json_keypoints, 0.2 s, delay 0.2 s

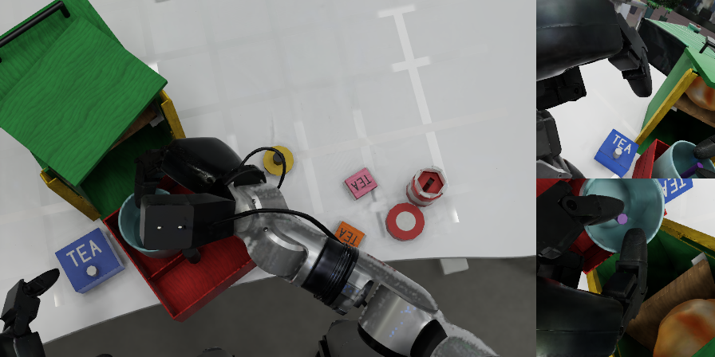R 309 144 125, -31 67 -68, 91 41 0, 18, tips -8 74 128, -5 100 127, -47 46 60. L 201 233 180, 47 -49 -74, -88 -32 -35, 88, tips -6 -31 128, -7 -136 135, -43 -44 60. Camera 124 45 951, 23 -5 -97, -20 -98 0
{"right": {"points": [345.4, 63.8, 205.6, 291.6, 136.5, 124.5, 326.0, 152.2, 124.5], "thumb": [-7.8, 74.4, 127.7], "index": [-4.5, 100.1, 126.5], "middle": [-46.5, 45.6, 60.5]}, "left": {"points": [144.6, 291.7, 268.7, 152.9, 215.6, 161.6, 248.4, 249.9, 199.3], "thumb": [-6.3, -31.3, 127.8], "index": [-6.8, -136.0, 135.4], "middle": [-43.1, -43.6, 59.7]}}

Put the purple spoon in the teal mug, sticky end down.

{"right": {"points": [351.2, 50.5, 220.0, 291.7, 120.1, 139.0, 334.4, 140.3, 138.7], "thumb": [-7.9, 73.6, 127.9], "index": [-4.5, 99.9, 126.5], "middle": [-46.5, 45.6, 60.4]}, "left": {"points": [144.6, 291.7, 268.7, 150.4, 214.7, 160.6, 250.9, 250.9, 200.4], "thumb": [-6.1, -32.1, 127.9], "index": [-6.7, -135.3, 135.5]}}
